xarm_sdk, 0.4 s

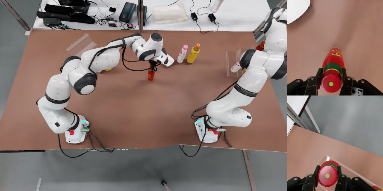R 627 -1035 329, 16 -36 -92, -93 -37 -1, 36. L 405 -82 195, 0 0 -100, -98 -21 0, 37. Camera -205 0 1213, 35 -1 -94, 0 -100 1
right.set_servo_cartesian([626.9, -1034.6, 328.9, -179.1, -23.3, -68.6])
right.set_gripper_position(362)
left.set_servo_cartesian([405.3, -81.9, 194.8, -179.7, -0.1, -77.9])
left.set_gripper_position(367)

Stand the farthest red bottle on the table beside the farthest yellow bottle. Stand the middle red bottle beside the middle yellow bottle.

right.set_servo_cartesian([629.8, -1039.7, 338.3, -180.2, -24.0, -67.9])
right.set_gripper_position(2)
left.set_servo_cartesian([405.7, -84.8, 201.9, -180.1, 0.1, -78.4])
left.set_gripper_position(4)
